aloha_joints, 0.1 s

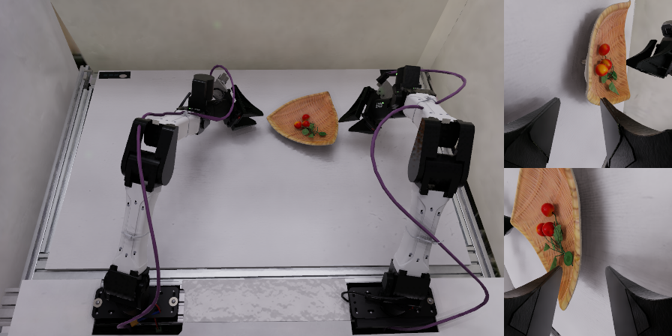R joints -9 130 99 -31 -40 22, 504 -259 67, 44 59 -68, -15 -70 -70, 48. L joints -16 143 102 10 43 -54, 539 19 54, 42 -82 -39, -3 -45 89, 47. Camera -183 24 963, 51 0 -86, 0 -100 -1
[-0.280, 2.497, 1.772, 0.167, 0.749, -0.940, 0.54, -0.160, 2.270, 1.730, -0.550, -0.704, 0.377, 0.55]

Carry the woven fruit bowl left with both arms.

[-0.275, 2.494, 1.789, 0.186, 0.775, -0.946, 0.53, -0.184, 2.219, 1.641, -0.410, -0.738, 0.525, 0.56]
